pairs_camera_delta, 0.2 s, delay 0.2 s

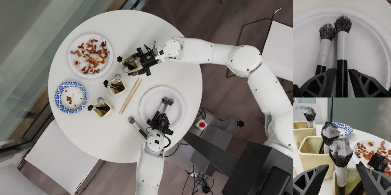R -98 -148 990, -87 32 36, -36 -93 -4, 42. L 97 106 1075, 26 -50 82, 91 42 -3, 17. Camera 1112, 0 -6 -100

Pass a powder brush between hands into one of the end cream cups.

R: position x=+41 y=-3 z=-16 rotation rx=-1.3 ry=+1.1 rz=-0.2 grip=+1 | L: position x=-21 y=-13 z=-40 rotation rx=+4.1 ry=+2.8 rz=-4.2 grip=-17
